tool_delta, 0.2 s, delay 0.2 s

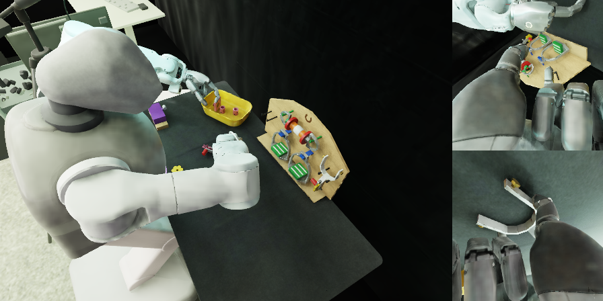R 2 906 695, -1 100 -1, -44 -1 -90, 70, tips -59 -57 202, -58 -142 201, -27 -79 96, -7 -82 91, 12 -87 82. L -70 709 836, 39 59 -71, 71 30 63, 43, tips -54 69 196, -53 123 197, -26 79 97, -7 82 92, 11 86 82. Camera 926, 0 78 63, 100 0 0

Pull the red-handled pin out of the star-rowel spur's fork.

R500500503500500500457t500500500i500500500 L500500500500500500502t500500500m500500500l500500500
